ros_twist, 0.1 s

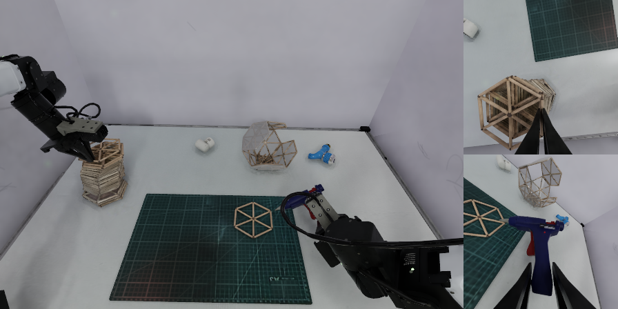R 248 -219 102, 89 5 -45, 31 -79 53, 30. L 385 377 157, 0 -41 -91, -99 15 -7, 4. Camera -86 4 589, 76 0 -65, 2 -100 2

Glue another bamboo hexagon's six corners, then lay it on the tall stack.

right_twist: {linear: {x: 0.000, y: 0.000, z: 0.000}, angular: {x: 0.00, y: 0.00, z: 0.00}}
right_gripper: {position: 0.000}
left_twist: {linear: {x: 0.000, y: 0.000, z: 0.000}, angular: {x: 0.00, y: 0.00, z: 0.00}}
left_gripper: {position: 0.019}
